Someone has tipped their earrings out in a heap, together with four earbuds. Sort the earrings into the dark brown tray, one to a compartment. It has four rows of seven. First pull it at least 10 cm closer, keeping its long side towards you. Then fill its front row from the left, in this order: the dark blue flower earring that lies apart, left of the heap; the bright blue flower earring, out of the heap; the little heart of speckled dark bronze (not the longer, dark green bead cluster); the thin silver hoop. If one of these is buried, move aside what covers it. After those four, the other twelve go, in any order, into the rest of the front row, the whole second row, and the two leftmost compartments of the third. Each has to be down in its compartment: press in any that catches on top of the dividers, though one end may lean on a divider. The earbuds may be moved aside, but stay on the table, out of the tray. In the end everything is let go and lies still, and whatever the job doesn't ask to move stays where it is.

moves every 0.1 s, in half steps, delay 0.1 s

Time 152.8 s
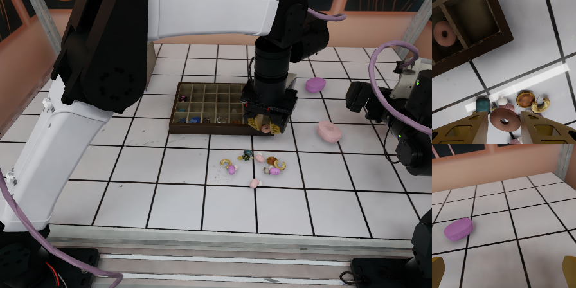C546 R592595379513525596598510484094 L526604358508600504589494456020

L475472595508498496500
L471470600508498496500
L472472589508500496500
L477474561
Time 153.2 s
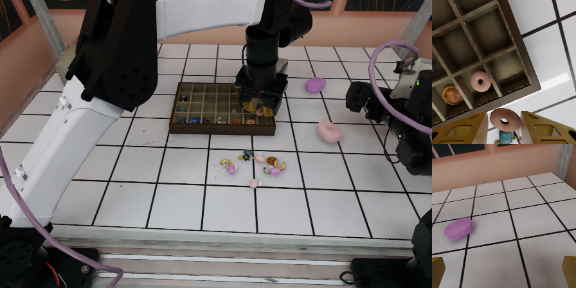C546 R592595379513525596598510484094 L524604373512599508590493457020

L480486545504502498500
L484494537
L486498537504500496500
L488496541506498496500
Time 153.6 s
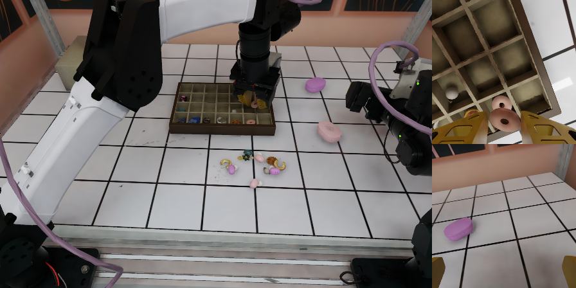C546 R592595379513525596598510484094 L522606380512599509589494455020

L490492541506498494500
L496490538508498492500
L500490536508498492500
L501490530508498492500
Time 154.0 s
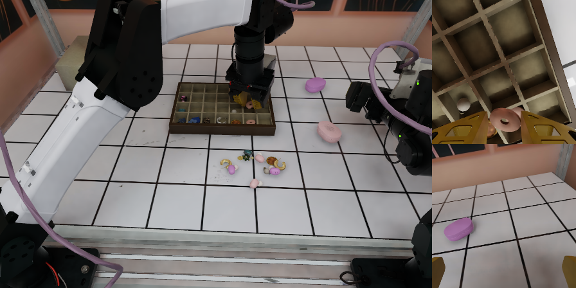C546 R592595379513525596598510484094 L520608383511599510589494456020

L501496524506498494500
L499502518504498494500
L499502516504498496500
L499496516504498496500
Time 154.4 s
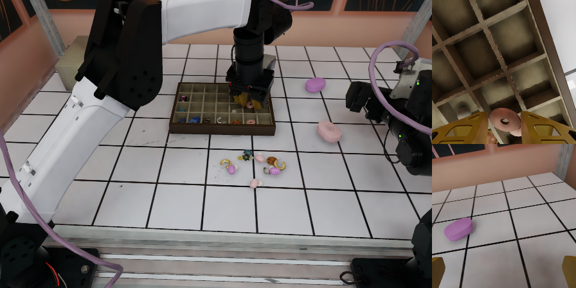C546 R592595379513525596598510484094 L520610384512599510589494455020

L501484520506498494500
L501482520506498494500
L499482518504496494500
L499482516504496494500
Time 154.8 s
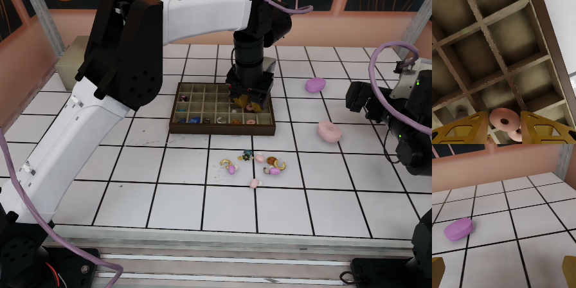C546 R592595379513525596598510484094 L520611384512599511589494455020

L497482516504496494500
L499482514504496496500
L500484510
L502484506
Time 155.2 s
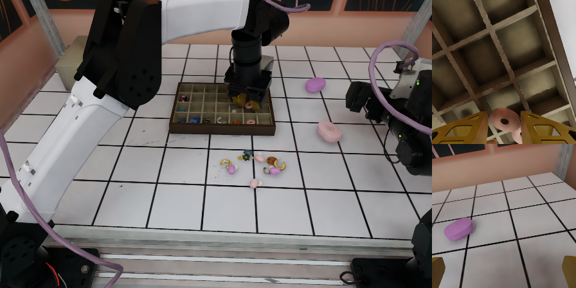C546 R592595379513525596598510484094 L520611386513599511590494456020

L504484502
L504484502
L506484502
L504484502
L504488502
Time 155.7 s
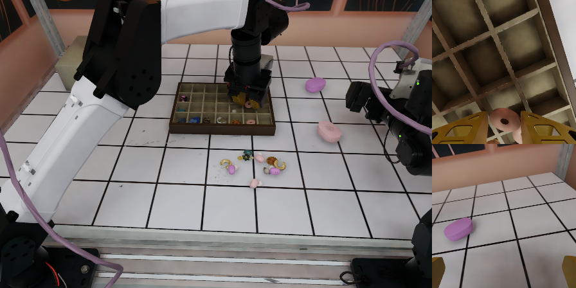C546 R592595379513525596598510484094 L520610386513598512590493456020

L500494498
L500494496
L500496496
L500496496
L498496496
L498496498
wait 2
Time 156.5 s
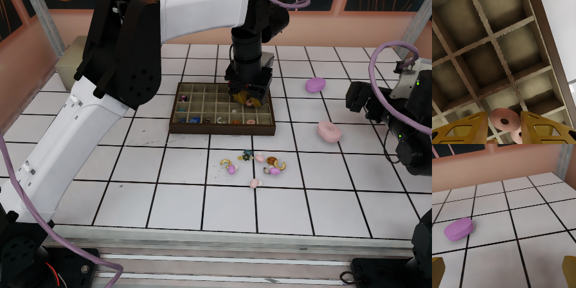C546 R592595379513525596598510484094 L520609387514598513590493456020

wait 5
L502502494
L502506490500502498500
L500508490500502498514
L500506494502502498508
L508504502
L510504504
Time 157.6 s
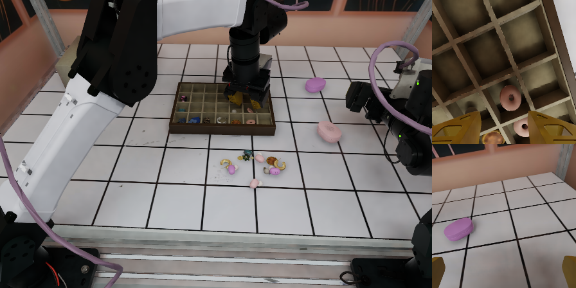C546 R592595379513525596598510484094 L519609385513599511590493456030

L508476504
L506448502
L509440486500486498512
L508448468494470502512
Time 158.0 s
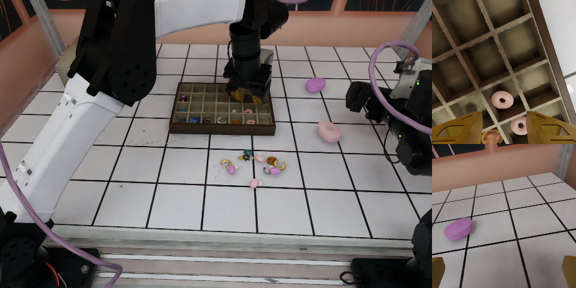C546 R592595379513525596598510484094 L520605387516598514590492457031

L503486438484456507507
L502506422481450511500
L502516420481444511500
L496512422483440511500
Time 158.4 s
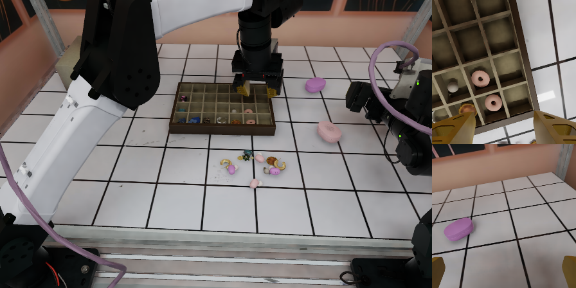C546 R592595379513525596598510484094 L525599380516598513596488474040

L494508426487438511500
L493504430488438511500
L495506432489438513500
L493508430487438513500
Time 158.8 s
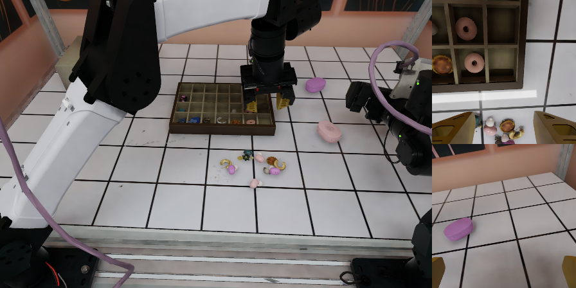C546 R592595379513525596598510484094 L528599367513599509599487505040

L491512430487438515500
L489512428487438515500
L489512428487440515500
L487512435489444515500
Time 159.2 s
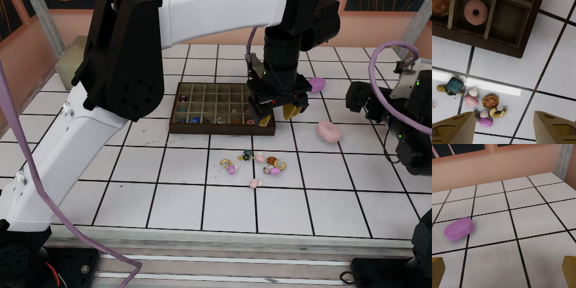C546 R592595379513525596598510484094 L531600357510599506594489532040

L485512447489454513500
L480520461491460512500
L479528471491464512500
L481532477491468512500
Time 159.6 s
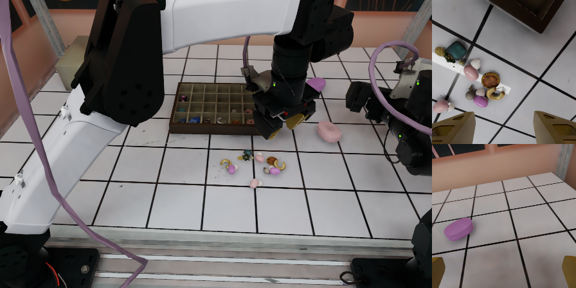C546 R592595379513525596598510484094 L532601351507600504587492549040

L487530479492474508500
L491530480492478508500
L491532482494486508500
L495528488496492504500
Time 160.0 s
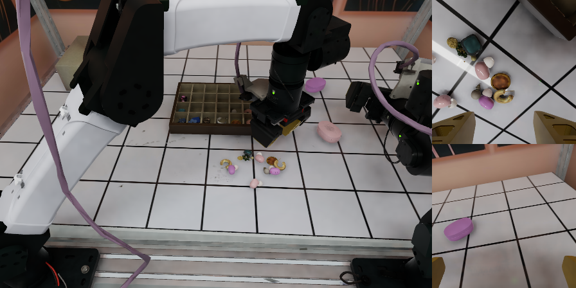C546 R592595379513525596598510484094 L530603350504600502580495560040

L496534490496496506500
L496528490
L498520494
L496520492
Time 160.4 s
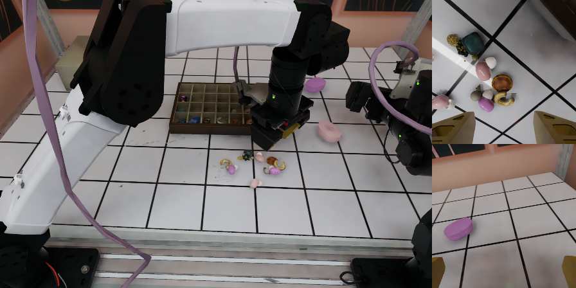C546 R592595379513525596598510484094 L530605349504600501578496563040

L496520492
L494520492
L494518492
L494518492
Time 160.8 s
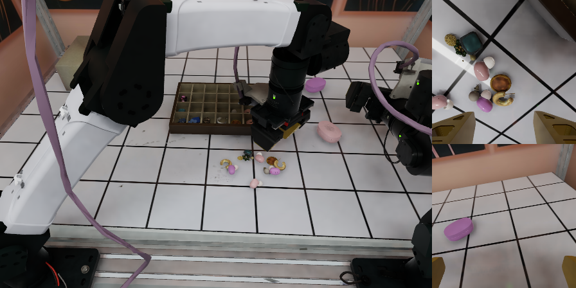C546 R592595379513525596598510484094 L531605349504600502578496563040

L496516494
L496514496
L496512498
L496512498
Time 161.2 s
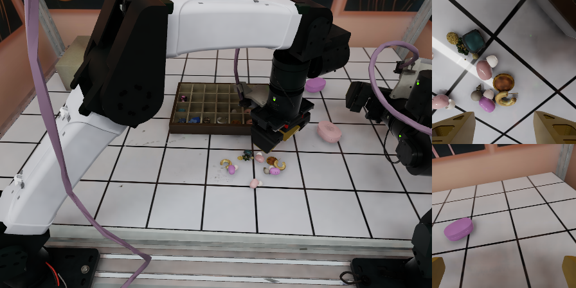C546 R592595379513525596598510484094 L530606348504600501578497562040

L496510498
L496510498
L498510498
L498508500
L498508500
L500506500
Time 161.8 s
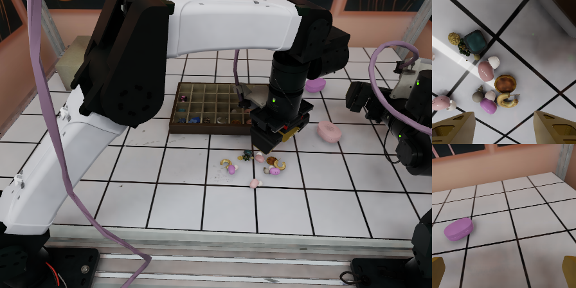C546 R592595379513525596598510484094 L530607348503600501578497563040

hold
hold
hold
L500496500
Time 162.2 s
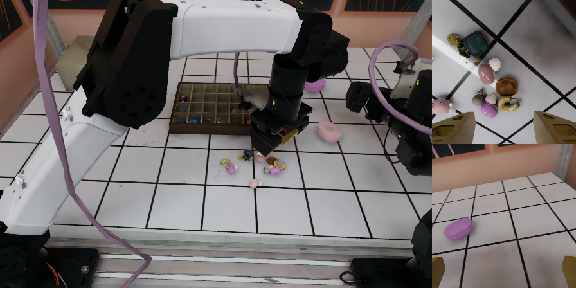C546 R592595379513525596598510484094 L530608348502600500578498563040

L500496500
L500496500
L500496500
L500496500
L500496500
L500496500
L502512502502500498495
L504530504502500498495
L504540504502500498495
L510540506504500496495
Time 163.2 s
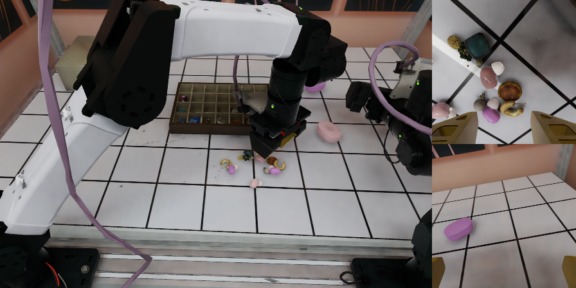C546 R592595379513525596598510484094 L529610348501600499578500563036

L512526507504500494500
L510516508504500496500
L510508506
L506506504
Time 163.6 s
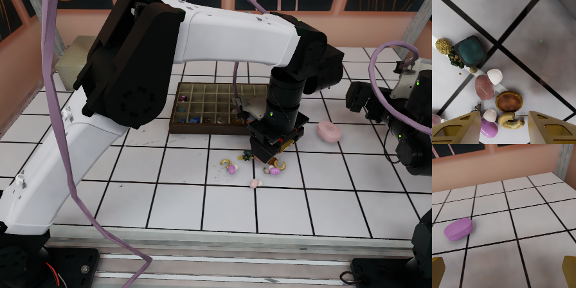C546 R592595379513525596598510484094 L530614348502600500578499563031

L506514504
L506524504
L504530504
L502532502
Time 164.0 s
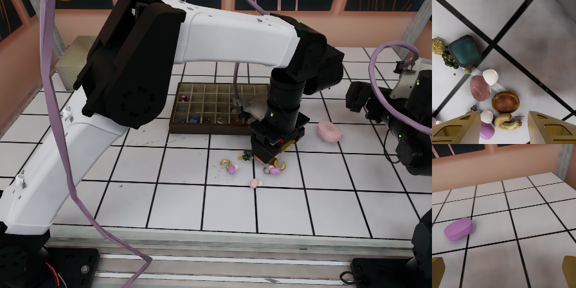C546 R592595379513525596598510484094 L530615348503600501578498563031

L502530502
L502528502
L502524502
L500520502
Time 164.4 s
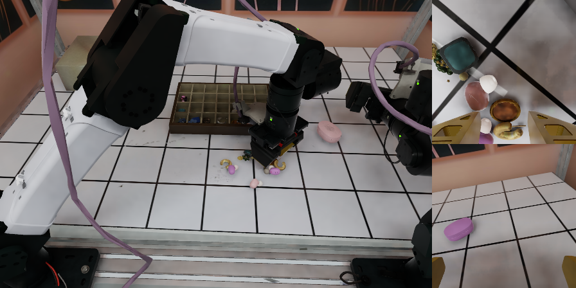C546 R592595379513525596598510484094 L530617348503600501578497563031

L500516500
L498516500
L498516500500500502495
L498516500500500502495
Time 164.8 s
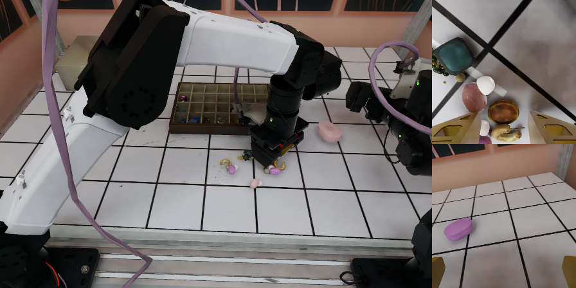C546 R592595379513525596598510484094 L531617349503600501578497563030

L498514500500500502495
L498510500500500502495
L500504502500500500495
L500502502500500500495
